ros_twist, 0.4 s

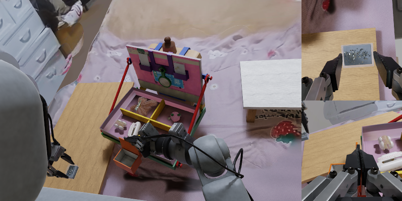R 367 104 215, 28 91 -32, 93 -33 -13, 5. L 252 298 188, -1 -24 -97, -100 1 0, 44. Camera 1 -193 860, 61 29 -74, 19 -96 -22

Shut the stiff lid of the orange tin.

right_twist: {linear: {x: 0.001, y: -0.001, z: 0.000}, angular: {x: 0.00, y: 0.00, z: 0.00}}
right_gripper: {position: 0.000}
left_twist: {linear: {x: 0.049, y: -0.107, z: 0.038}, angular: {x: -0.02, y: -0.01, z: 0.73}}
left_gripper: {position: 0.000}
